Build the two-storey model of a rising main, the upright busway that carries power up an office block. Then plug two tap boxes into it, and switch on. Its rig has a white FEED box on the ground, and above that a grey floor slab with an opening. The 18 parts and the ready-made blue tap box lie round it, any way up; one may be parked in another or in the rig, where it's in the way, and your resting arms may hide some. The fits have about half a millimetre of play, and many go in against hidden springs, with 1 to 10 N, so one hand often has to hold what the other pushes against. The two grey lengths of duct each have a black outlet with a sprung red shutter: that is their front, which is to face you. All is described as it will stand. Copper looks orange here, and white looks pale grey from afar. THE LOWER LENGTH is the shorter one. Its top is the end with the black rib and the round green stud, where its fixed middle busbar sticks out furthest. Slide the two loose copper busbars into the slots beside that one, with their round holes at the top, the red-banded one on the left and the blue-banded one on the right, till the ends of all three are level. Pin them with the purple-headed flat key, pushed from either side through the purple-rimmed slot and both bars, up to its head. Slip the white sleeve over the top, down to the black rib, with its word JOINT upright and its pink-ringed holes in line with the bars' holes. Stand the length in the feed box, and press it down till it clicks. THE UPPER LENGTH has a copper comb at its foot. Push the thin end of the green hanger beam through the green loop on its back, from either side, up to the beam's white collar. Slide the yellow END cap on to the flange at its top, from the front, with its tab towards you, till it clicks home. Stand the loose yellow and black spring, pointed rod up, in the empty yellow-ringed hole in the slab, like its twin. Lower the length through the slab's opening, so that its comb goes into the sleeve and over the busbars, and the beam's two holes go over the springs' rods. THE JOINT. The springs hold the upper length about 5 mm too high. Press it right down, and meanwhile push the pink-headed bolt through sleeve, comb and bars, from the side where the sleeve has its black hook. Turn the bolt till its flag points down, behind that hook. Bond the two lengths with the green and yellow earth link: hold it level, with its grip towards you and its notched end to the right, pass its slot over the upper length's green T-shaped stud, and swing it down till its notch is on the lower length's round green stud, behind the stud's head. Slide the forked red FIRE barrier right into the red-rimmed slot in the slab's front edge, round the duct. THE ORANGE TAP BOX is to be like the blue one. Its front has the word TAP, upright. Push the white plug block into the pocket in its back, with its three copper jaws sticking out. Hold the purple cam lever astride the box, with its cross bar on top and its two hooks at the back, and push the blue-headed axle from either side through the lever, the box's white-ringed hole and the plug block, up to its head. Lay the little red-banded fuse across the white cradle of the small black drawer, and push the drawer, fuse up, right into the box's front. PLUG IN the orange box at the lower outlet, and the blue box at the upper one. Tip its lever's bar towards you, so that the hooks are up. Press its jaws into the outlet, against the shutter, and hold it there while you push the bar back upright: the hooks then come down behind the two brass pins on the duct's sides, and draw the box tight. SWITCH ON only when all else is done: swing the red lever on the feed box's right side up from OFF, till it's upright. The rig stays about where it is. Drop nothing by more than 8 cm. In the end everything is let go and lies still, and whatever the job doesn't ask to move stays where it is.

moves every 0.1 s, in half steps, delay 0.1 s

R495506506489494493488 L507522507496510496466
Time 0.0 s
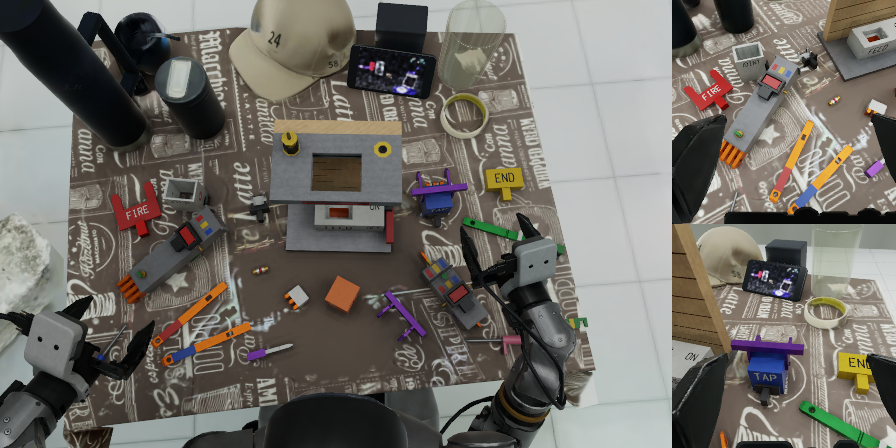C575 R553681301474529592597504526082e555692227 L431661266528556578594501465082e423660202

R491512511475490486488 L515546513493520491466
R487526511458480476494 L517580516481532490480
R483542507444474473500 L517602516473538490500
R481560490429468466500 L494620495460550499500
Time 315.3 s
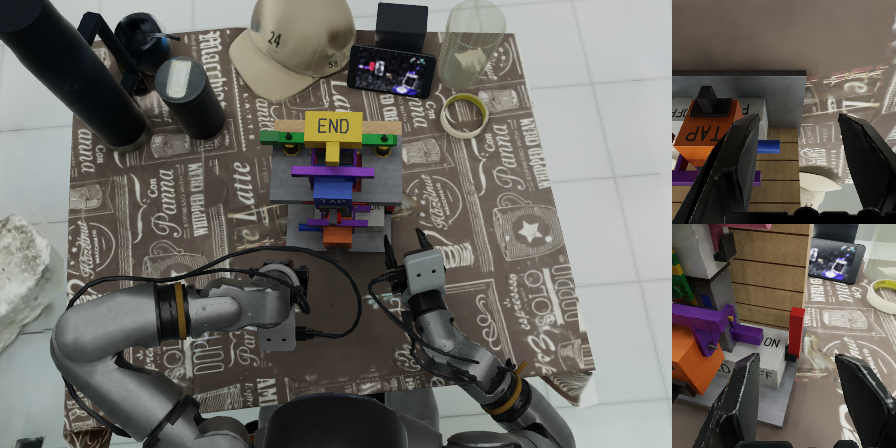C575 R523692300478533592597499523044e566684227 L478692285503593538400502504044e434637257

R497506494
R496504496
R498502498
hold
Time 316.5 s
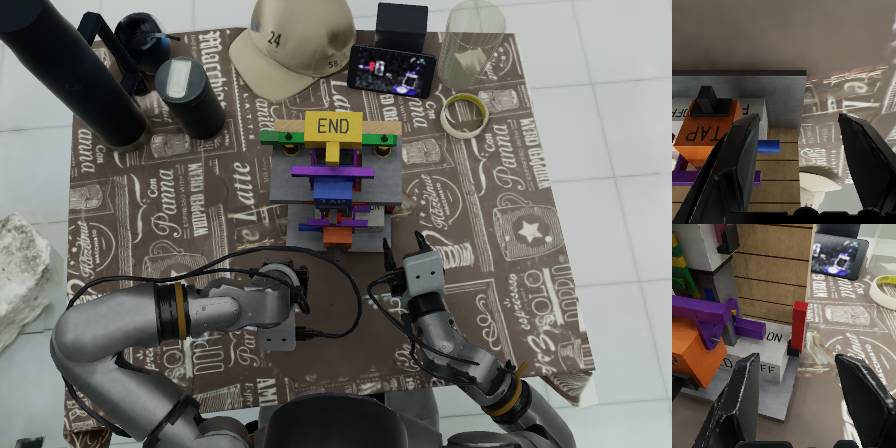C575 R522692299478535591597499524044e566684227 L478692285503593538400502504044e434637257

hold
hold
hold
hold
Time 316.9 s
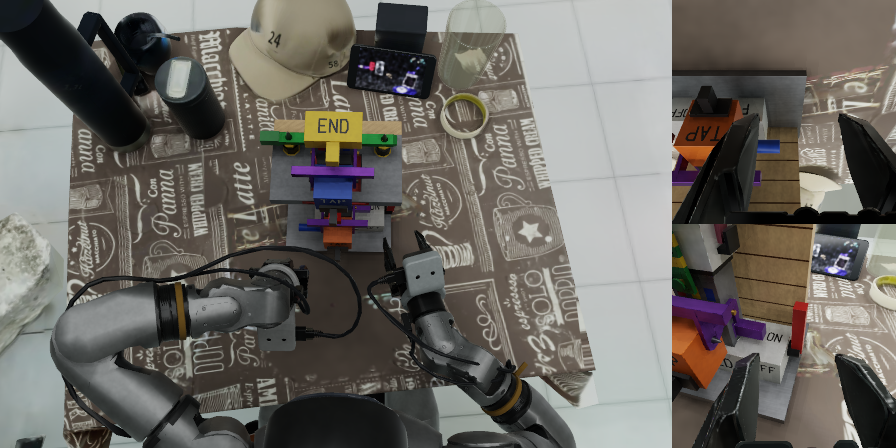C575 R522692299478535591597499524044e566684227 L478692285503593538400502504044e434637257

done
